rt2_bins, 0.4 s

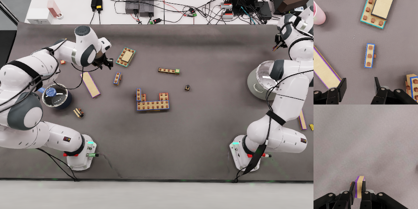R 725 -859 71, 4 0 -100, -73 -68 -3, 15. L 457 363 213, 5 -2 -100, -6 -100 2, 54. Camera -154 26 1214, 34 1 -94, 1 -100 -1

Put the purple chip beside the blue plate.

0 107 153 162 138 132 132 255 121 98 143 115 130 96 101
